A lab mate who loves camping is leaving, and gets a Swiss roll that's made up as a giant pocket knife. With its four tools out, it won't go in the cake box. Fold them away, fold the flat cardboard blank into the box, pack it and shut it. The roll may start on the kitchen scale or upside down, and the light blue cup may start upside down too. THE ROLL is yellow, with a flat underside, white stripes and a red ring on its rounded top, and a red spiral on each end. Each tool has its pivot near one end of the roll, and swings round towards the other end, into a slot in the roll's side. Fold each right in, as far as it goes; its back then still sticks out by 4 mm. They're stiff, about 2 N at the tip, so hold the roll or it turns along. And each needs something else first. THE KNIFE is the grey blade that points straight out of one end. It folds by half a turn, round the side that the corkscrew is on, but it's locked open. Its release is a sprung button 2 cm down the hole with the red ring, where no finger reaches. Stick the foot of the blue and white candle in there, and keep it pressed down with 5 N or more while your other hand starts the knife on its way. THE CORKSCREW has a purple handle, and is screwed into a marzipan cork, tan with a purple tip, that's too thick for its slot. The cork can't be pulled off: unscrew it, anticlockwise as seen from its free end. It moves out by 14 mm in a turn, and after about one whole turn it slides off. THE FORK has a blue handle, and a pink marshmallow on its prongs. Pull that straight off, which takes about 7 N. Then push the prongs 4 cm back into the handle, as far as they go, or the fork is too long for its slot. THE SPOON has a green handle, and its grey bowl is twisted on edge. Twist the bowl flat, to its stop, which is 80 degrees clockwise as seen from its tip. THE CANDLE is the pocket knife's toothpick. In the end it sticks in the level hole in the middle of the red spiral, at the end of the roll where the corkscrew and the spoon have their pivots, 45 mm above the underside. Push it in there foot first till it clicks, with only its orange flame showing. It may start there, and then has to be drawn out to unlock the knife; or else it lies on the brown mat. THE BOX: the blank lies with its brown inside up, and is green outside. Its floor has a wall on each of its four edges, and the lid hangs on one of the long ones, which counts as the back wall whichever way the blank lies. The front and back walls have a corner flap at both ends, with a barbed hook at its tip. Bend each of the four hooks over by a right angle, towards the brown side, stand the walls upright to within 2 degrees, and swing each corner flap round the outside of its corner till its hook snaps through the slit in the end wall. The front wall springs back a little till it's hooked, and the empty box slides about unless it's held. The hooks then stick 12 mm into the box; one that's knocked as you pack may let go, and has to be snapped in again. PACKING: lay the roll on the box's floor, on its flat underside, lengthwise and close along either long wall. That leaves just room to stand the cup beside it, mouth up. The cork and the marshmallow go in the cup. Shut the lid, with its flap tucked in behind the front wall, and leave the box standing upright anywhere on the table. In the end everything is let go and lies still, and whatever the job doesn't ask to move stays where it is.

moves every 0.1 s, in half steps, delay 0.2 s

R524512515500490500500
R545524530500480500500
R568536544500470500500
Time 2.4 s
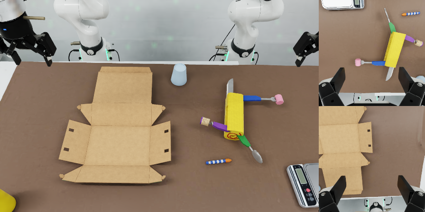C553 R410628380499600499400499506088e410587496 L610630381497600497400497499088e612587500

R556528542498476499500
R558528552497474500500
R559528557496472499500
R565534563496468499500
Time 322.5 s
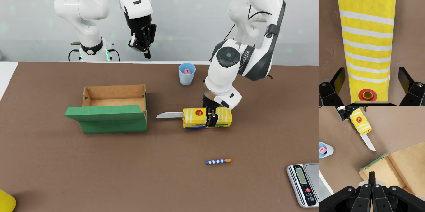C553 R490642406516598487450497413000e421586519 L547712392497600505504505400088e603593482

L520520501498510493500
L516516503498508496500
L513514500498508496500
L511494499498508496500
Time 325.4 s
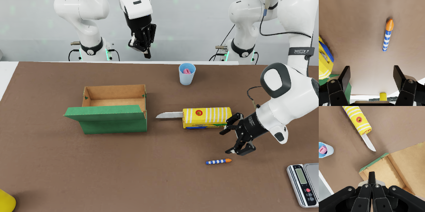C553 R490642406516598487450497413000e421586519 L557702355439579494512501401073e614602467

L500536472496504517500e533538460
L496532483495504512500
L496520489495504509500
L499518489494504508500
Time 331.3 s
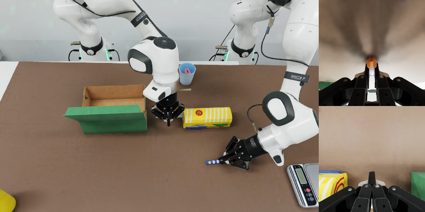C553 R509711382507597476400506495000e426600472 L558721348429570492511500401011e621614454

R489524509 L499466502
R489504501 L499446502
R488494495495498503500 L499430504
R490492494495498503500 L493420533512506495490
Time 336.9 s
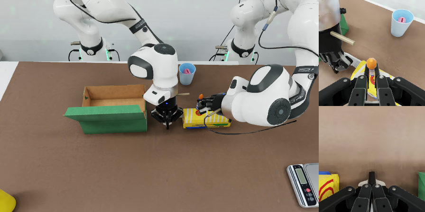C553 R508719384506596473400504495000e427602471 L538685392459568561584502554011e626618452

L519516503495502491490
L519516503495502491490
L519516503495502491490
L519516503495502491490
L520516504495504491490
L517512504496502492490
L513508503497502495490
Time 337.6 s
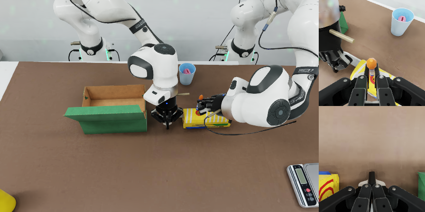C553 R508719384506596473400504495000e427602471 L538686392459568561584502554011e626618451

L510504503
L510504503
L510504503
L509502502
L509502502
L509502502
L509502502
L509502502
L509502502
L507500504
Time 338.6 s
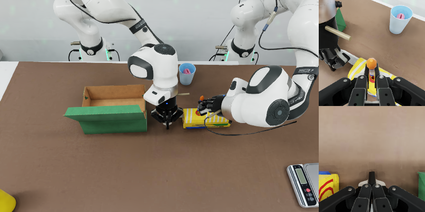C553 R508719384506596473400504494000e427602471 L539687392461569561584501554011e626618451

L505498504
L503498503
L503498503
hold
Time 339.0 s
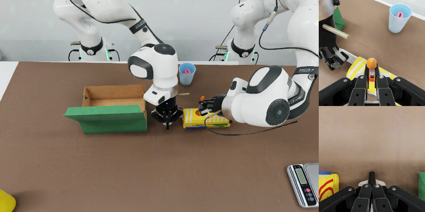C553 R508719384506596473400504494000e427602471 L540687392462570561585500553011e626618452

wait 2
L502502501
L500506503
L500510503
L500514503
L502516501498500499490
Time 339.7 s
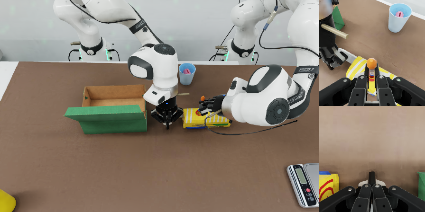C553 R508719384506596473400504494000e427602471 L540688393462570560585500553011e626617452

L502516501
L502520501
L500524500
L501526498
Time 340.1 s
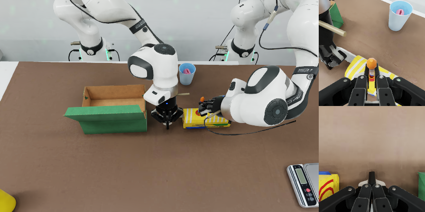C553 R508719384506596473400504495000e427602471 L540690393462571560585500553011e627617452

L501526498
L501524498
L500526500
L502528501
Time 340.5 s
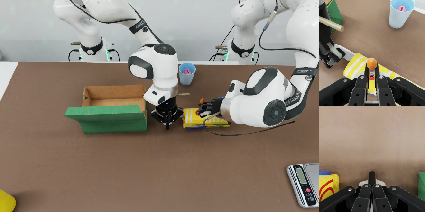C553 R508719384506596473400504495000e427602471 L540692393462571559584501553011e627617452

L500526503
L499522502
L499516502
L500512500
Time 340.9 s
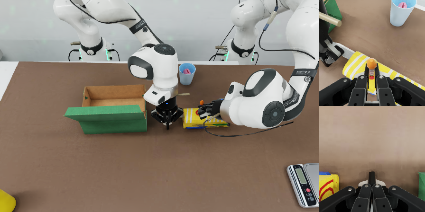C553 R508719384506596473400504495000e427602470 L540695393462572558584501554011e627617452

L500510500
L500510500
L500510500
L499510502
L499510502
L499510502
L499508502
L499506502
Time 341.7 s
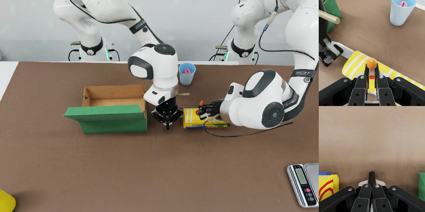C553 R508719384506596473400504495000e427602470 L540696393462572559584501554011e627618452

L499506502
L499506502
L497506500
L497506500
L497504500
L497504500
L497504500
L501516498500502497490
L504528498500502494490
L507538498498502493490
L508548496498502493490
R499498510 L511542496498502493490
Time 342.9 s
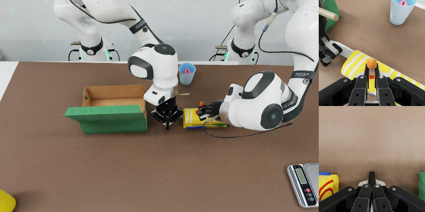C553 R508719384506596473400504495000e427602470 L540697393463572559585500553011e627618451

R499498520 L511542496498502493490
R498498530 L511542496498502493490
R496498539 L511542496498502493490
R491498545 L511542496498500493490
